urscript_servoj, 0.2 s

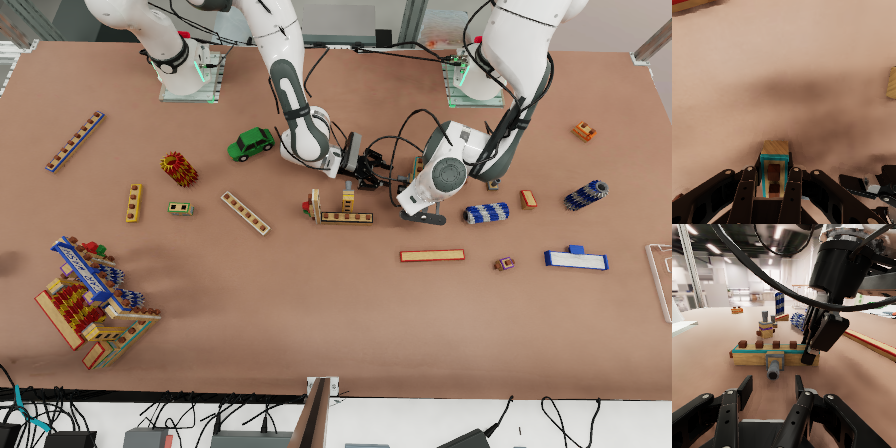R joints 76 58 -20 -96 157 125 -154, 366 191 24, 16 95 -25, 99 -17 0, 57. L joints -30 29 2 -120 -8 133 -13, 435 272 19, -26 5 -96, -17 -99 0, 32. Camera 839 24 935, -32 0 -95, -1 100 0
servoj([1.3192, 1.0192, -0.3431, -1.6832, 2.7331, 2.1820, -2.6950]) # right
rq_move(89) # right
servoj([-0.5177, 0.5145, 0.0306, -2.0983, -0.1432, 2.3283, -0.2333]) # left
rq_move(162) # left

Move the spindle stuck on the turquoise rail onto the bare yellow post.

servoj([1.3279, 1.0125, -0.3490, -1.6706, 2.7149, 2.2002, -2.6706]) # right
rq_move(255) # left
